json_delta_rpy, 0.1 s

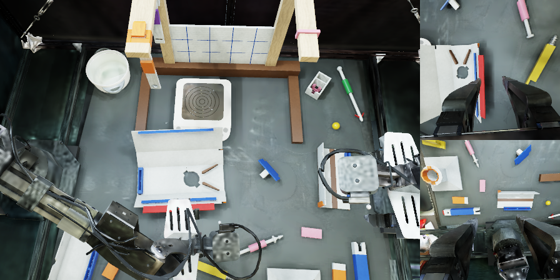R -62 -240 280, 0 18 -98, 100 1 0, 60. L -106 56 119, 34 -29 -89, -94 -12 -32, 34. Camera -183 23 836, 36 2 -93, 5 -100 0

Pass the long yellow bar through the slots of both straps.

{"right": {"grip": 1.00}, "left": {"position": {"x": -9.5, "y": -4.5, "z": -7.3}, "rotation": {"roll": 2.4, "pitch": 2.0, "yaw": -2.5}, "grip": 0.59}}
